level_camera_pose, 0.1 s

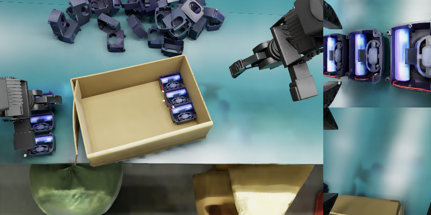R 293 659 390, -6 98 20, -96 0 -29, 107. L -313 833 348, -5 93 35, -99 0 -15, 95. Camera 850, 7 92 38, 100 -8 0
R573665348494598520404500471107 L422708337495593535401500485095

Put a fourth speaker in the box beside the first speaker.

R573665348494598520404500471108 L421708337495593535401500485054
